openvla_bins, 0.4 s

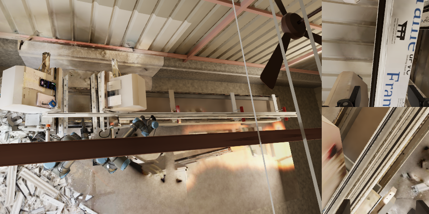R -214 158 2322, -50 -9 86, 44 83 34, 87. L -867 132 2215, -22 -93 30, -25 35 90, 67. Camera 2652, 38 -24 -90

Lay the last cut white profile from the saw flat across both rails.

128 128 128 128 128 128 254 125 128 133 132 124 138 194
